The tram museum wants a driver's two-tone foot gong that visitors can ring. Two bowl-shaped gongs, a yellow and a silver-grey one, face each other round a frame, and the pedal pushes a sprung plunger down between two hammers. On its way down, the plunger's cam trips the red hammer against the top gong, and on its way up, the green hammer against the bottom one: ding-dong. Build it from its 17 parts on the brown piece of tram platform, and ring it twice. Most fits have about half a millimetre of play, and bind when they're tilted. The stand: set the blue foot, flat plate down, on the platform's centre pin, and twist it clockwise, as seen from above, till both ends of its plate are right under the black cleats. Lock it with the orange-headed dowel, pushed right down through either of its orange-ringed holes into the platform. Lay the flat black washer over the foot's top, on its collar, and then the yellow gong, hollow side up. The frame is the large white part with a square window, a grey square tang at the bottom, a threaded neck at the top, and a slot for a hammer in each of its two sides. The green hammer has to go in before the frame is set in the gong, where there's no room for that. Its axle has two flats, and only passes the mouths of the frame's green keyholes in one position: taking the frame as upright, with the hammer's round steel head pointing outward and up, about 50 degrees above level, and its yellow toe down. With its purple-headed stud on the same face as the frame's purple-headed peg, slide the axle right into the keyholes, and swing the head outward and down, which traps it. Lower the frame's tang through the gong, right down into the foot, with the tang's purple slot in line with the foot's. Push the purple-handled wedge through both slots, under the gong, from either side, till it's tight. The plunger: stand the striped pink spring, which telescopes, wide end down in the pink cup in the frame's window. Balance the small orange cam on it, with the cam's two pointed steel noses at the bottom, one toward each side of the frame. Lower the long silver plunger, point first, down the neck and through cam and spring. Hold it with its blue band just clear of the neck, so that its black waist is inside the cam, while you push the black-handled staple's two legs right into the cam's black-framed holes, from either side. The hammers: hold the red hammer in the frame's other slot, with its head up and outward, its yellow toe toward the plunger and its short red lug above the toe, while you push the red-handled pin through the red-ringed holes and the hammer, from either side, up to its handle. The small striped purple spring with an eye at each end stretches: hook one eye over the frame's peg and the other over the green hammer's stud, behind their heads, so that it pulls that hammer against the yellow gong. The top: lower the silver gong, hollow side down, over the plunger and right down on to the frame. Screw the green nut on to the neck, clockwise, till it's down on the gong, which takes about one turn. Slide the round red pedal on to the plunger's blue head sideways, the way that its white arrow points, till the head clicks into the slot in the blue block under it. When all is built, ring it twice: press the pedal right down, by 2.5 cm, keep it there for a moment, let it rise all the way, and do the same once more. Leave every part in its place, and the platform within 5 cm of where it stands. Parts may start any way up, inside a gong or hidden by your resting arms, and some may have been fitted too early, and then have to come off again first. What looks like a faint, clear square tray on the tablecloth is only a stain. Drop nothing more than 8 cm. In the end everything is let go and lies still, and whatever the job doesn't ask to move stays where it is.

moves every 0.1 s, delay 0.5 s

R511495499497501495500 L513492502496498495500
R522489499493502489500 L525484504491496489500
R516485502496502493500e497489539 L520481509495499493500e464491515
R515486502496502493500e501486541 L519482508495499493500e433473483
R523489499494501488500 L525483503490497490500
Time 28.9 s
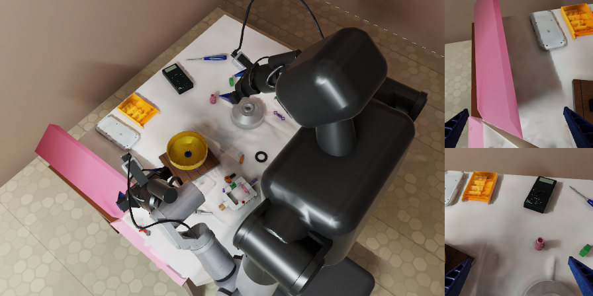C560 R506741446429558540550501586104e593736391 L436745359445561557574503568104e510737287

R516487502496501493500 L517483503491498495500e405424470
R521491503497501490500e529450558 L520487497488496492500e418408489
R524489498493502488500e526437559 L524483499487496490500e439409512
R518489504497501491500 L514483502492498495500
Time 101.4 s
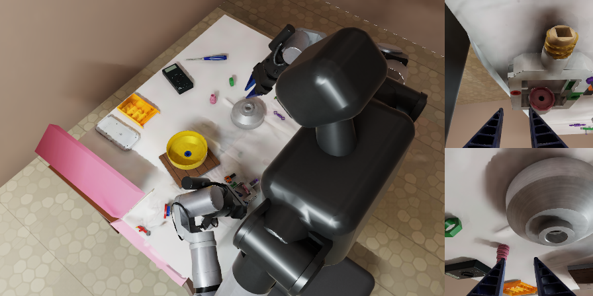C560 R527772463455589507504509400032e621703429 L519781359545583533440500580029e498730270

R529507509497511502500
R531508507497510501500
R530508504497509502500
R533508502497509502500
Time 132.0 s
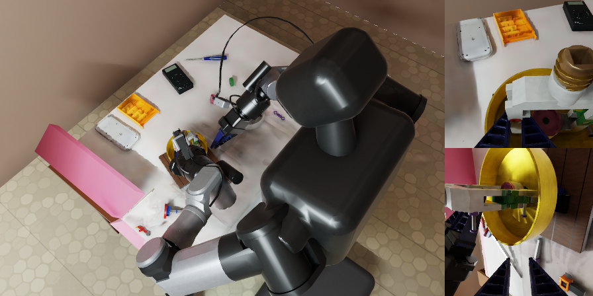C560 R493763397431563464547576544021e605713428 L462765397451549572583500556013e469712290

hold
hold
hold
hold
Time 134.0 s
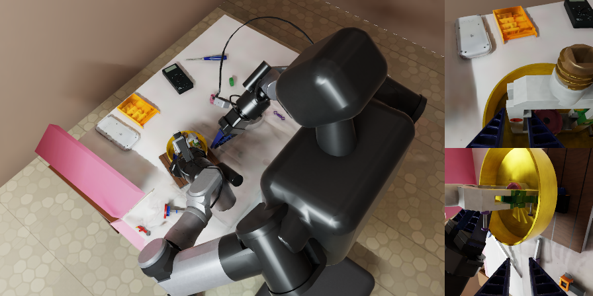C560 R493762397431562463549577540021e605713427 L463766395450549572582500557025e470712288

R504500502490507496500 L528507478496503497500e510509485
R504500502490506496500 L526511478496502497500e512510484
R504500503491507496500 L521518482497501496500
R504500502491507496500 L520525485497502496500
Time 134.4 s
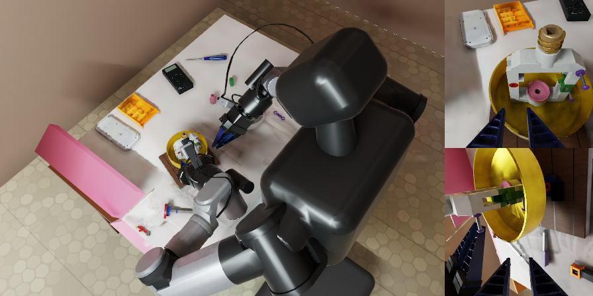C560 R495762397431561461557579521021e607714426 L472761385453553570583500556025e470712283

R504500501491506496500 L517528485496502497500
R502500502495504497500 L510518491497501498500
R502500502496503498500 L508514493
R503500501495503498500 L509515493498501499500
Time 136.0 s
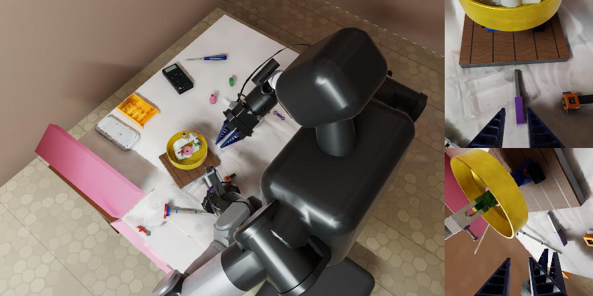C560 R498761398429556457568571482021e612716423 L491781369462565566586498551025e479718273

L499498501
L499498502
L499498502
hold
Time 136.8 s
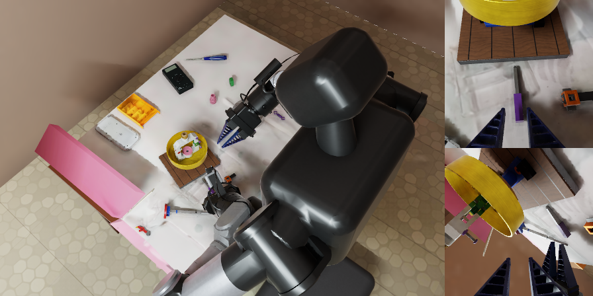C560 R499761398429555456569565469021e613716422 L492782368463566565586497551025e479719273

hold
L501509500499498500500
L501517501497497499500
L501520499496496499500
L499517499497496500500
L500512499498497500500
L499509499
L500505499
L500503498
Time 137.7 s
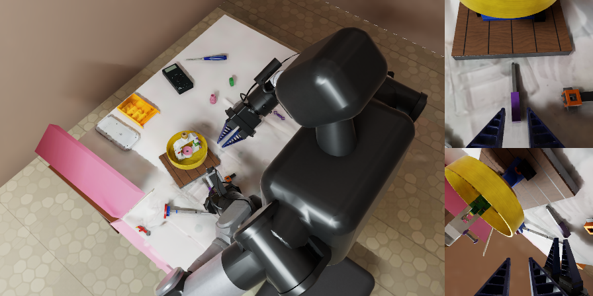C560 R499761399429555456569565469021e613716422 L492786369462569562584498554025e481721275

L500502499499500499475
L500502499499500499475
L499500500500500500487
L500500499500500500491
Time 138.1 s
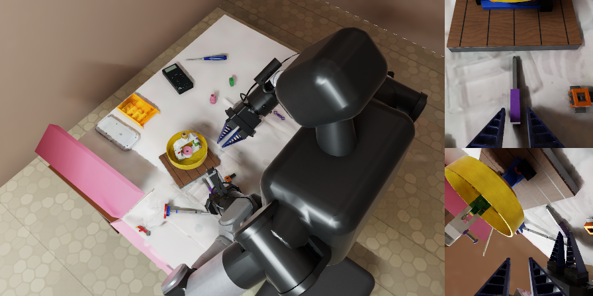C560 R499761399429555456569565469021e613716422 L492790369460569560583499556025e483723277

L500500499500500500491
L500500499500500500491
L499493499
L499485499
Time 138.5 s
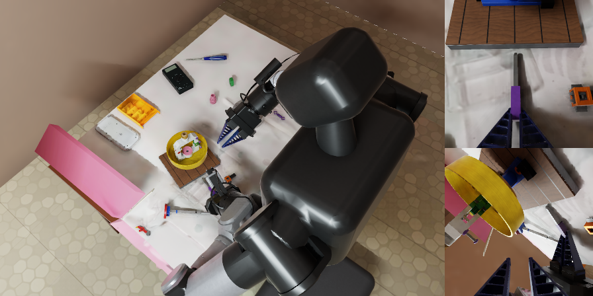C560 R499761399429555456569565469021e613716422 L492790369461570559583499556010e482723277

L492483511502500502491
L487487520503500502491
L487492518502500502491
L488497515502500502491e501502505
L490501513502500502491e503503503
L491503509
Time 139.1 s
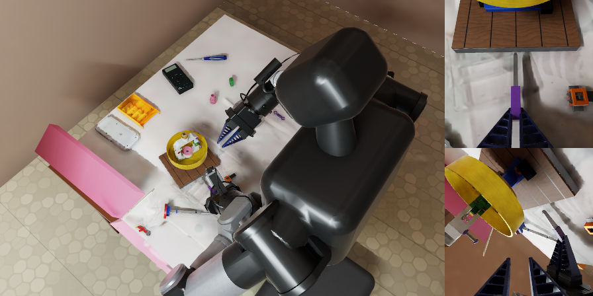C560 R499761399429555456569565469021e613716422 L491786370460570560583499556010e481722278

L494502508501500501491
L494501508
L495501506
L495501505501500501491
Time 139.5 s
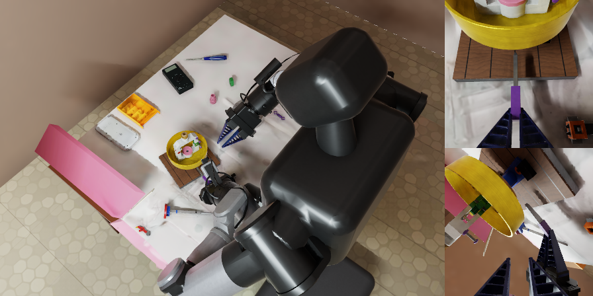C560 R499761399429555456569565469021e613716422 L487783377458566562583500556010e480722281

L496501505
L496502505
L497501505
L498500503
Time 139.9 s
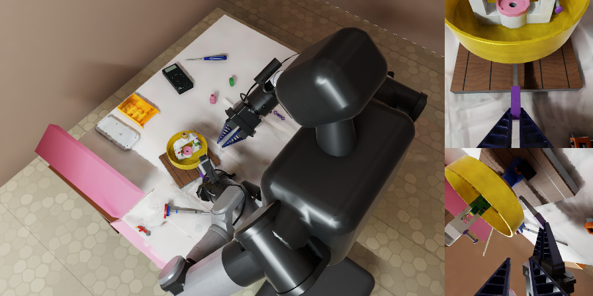C560 R499761399429555456569565469021e613716422 L484784380458566563583500556010e481723282

hold
hold
hold
hold
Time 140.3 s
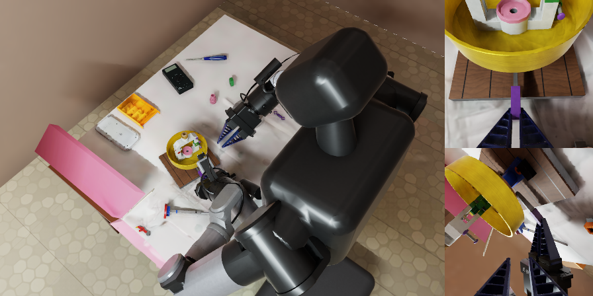C560 R499761399429555456569565469021e613716422 L483784382457565563583500556010e480723283

hold
L499502502502500503491
L498503504503500504491
L501506501
L499503501501500501491
L498501502
L499502502
L499501503
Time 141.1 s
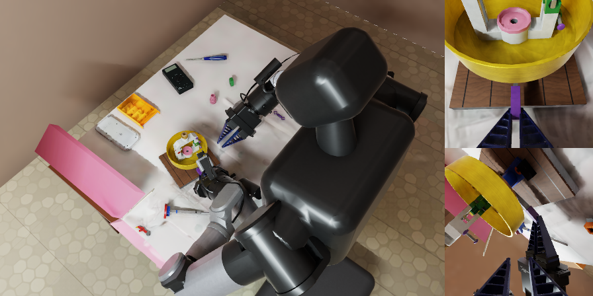C560 R499761399429555456569565469021e613716422 L482784383455561565583501556010e481723284

L498500503
L497500504
L497499504
L497499505
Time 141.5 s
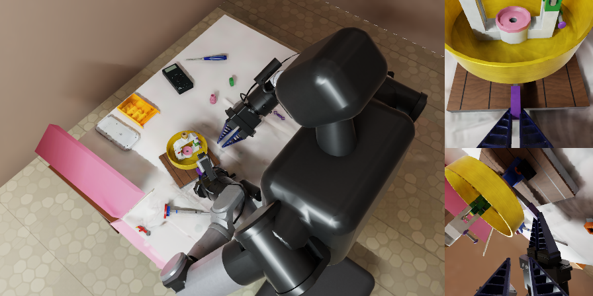C560 R499761399429555456569565469021e613716422 L482785384455560566583502556010e482724284

L497500505
L497500504
L497500504
L497500505
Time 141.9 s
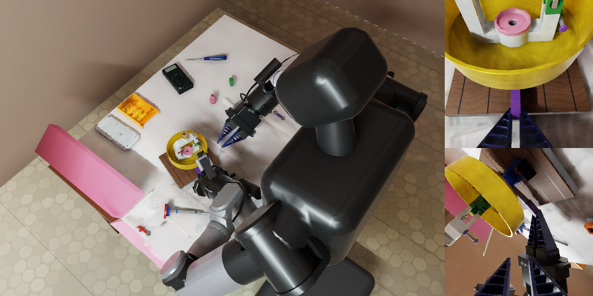C560 R499761399429555456569565469021e613716422 L480785386455561566583502556010e481724286

L498499504
L498499503
L497500504
L497500504
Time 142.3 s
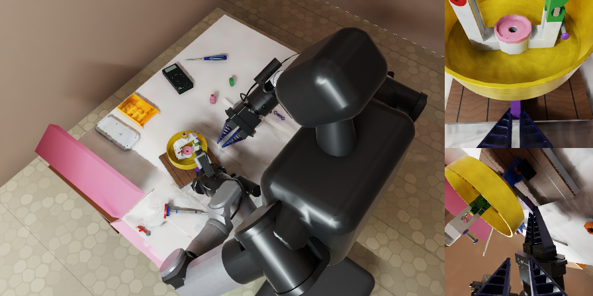C560 R499761399429555456569565469021e613716422 L479785388455561566583501556010e481723287

L497499504
L497500504
L497500504
L497499504
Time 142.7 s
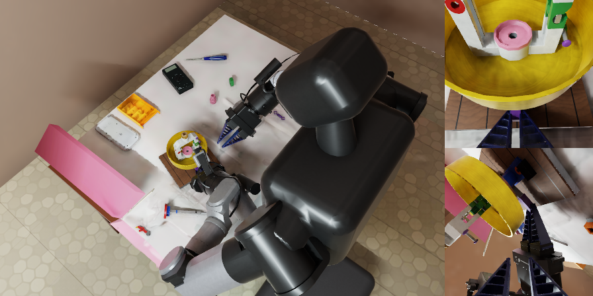C560 R499761399429555456569565469021e613716422 L478785389455561566583501556010e481723288

L497499504
L500500500
L500500500
hold
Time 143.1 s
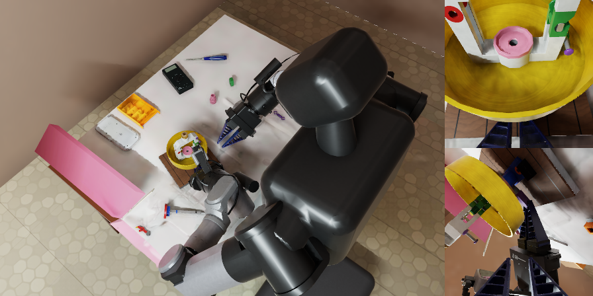C560 R499761399429555456569565469021e613716422 L477785391455560566583501556010e480723289

hold
hold
L499500501
L498500503
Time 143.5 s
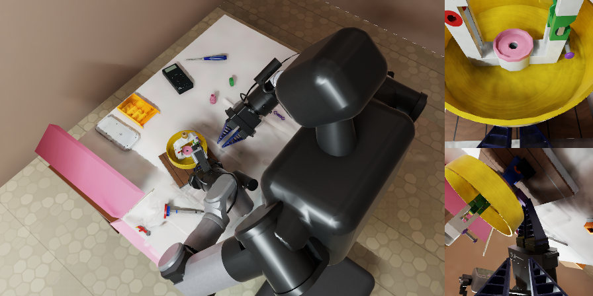C560 R499761399429555456569565469021e613716422 L477785391455561566583501556010e480723290

L498500503
L500500500
L500500500
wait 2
L500500500500500500514
L500500500500500500514
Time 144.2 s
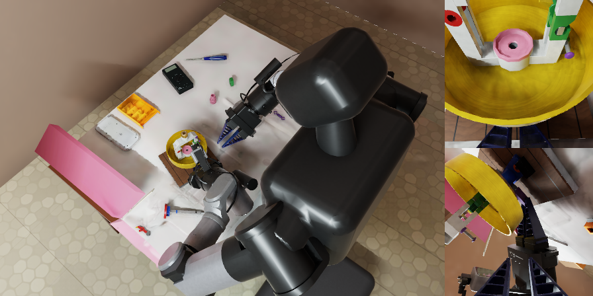C560 R499761399429555456569565469021e613716422 L477785392455560566583501556010e480723290

L500500500500500500511
hold
hold
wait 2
R500503510507499499514 L506496487
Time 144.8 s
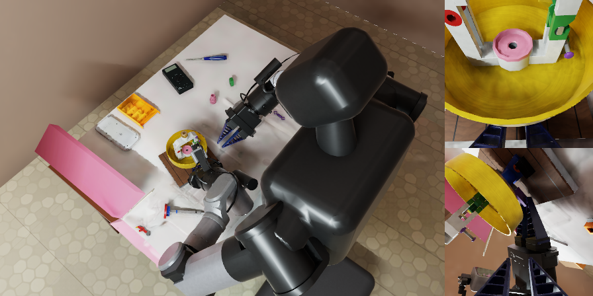C560 R499761399429555456569565469021e613716422 L477785392455560566583501556022e480723290

R499506521514498497514 L511491474501501500500
R499503514511498498508 L512495479
R499502510508498498500 L501493479503504500510
R500504514510498497500 L492488474505507502510
R499503518512498497500 L488490466504507503506
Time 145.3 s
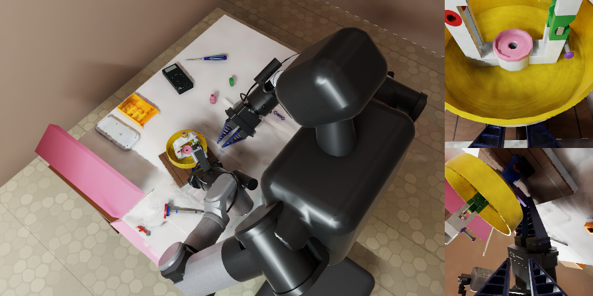C560 R499762402430559460570566474030e612715424 L477783389454560566583502556022e479722287

R500502508507499498500 L497493482503504501500
R500503508507498499500 L495494481503504500500
R501505513510498498500 L492488476506507501500
R500504517511498497500 L485489467505507502500e502471457
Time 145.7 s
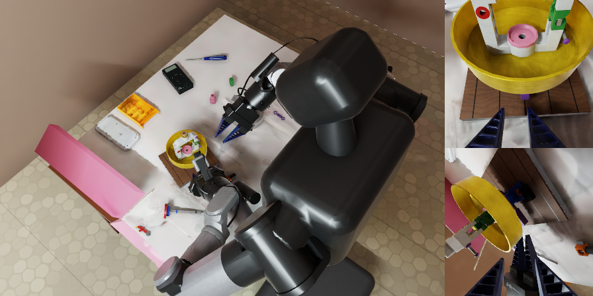C560 R498763408433566467573567484034e610712427 L476779380457556571586501551031e478718278

R500502508506498498500 L493494481502504501500e504485475
R500502509507499498500 L491493481502503501500
R501506515510499497500 L489486477506506501500
R499504515511497497500 L484489468505507502500
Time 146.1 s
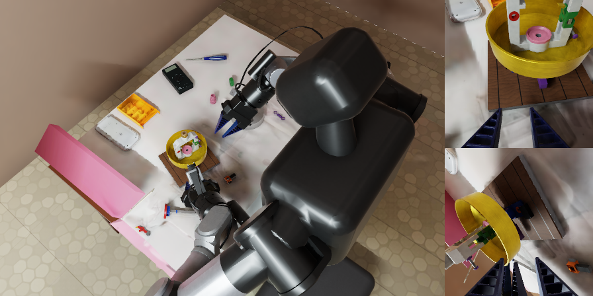C560 R498764413435572475575566494034e608710429 L472775371462549578590500544032e475710265

R500503509507498498500 L491496479502504502500
R500504514509499498500 L496502491
R500506523515498496500
R498505525517497496500
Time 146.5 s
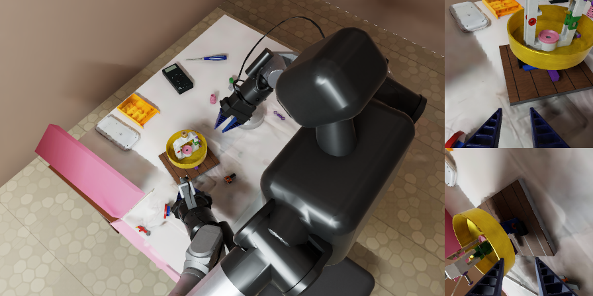C560 R498765418438577483577563504034e606708431 L468770363468542585593499536032e475701253

R498505524517497496500e489501501
R500507524517497495500e489503499
R499506523517497496500
R498506524517497496500
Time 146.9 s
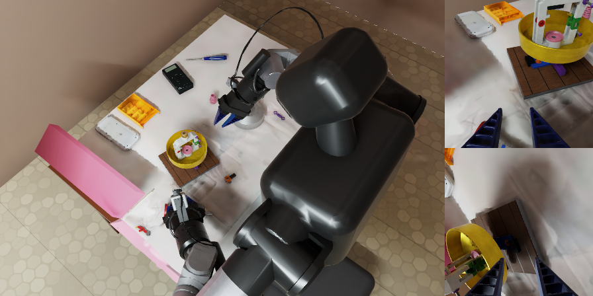C560 R497767426442581494580558516034e603707433 L466769358470540587595500532032e477695247

R498507524516497495500
R499507525517497495500
R499507525517497496500
R499507523516497496500
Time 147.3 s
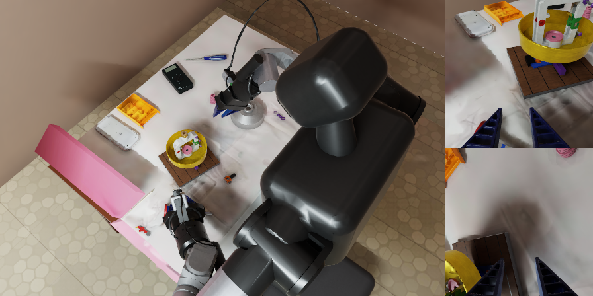C560 R497769437447583514582547534034e598707434 L466769358470540587595500532032e477695247

R499507524517497495500
R499507521515497495500
R500506517512498496500
R500505515510498497500
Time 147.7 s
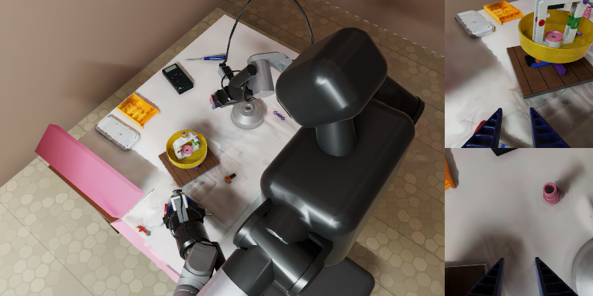C560 R496771448451581533583531547034e594707434 L466769358470540587595500532032e477695247

R500504508506499498500
R500503507505499499500e499506496
R500502508506499499500
R502504508505500499500
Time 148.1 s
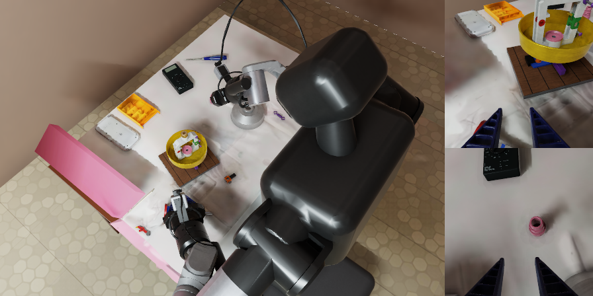C560 R495773458454574549582514555034e590708433 L466769358470540587595500532032e477695247

R501503506504499499500
R501504504503499498500
R500503505504499498500
R499502505504499499500
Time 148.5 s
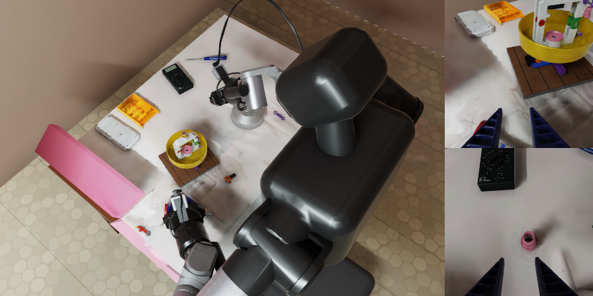C560 R495774462455570555581507558034e589710432 L466769358470540587595500532032e477695247

R500502504503499499500
hold
hold
hold
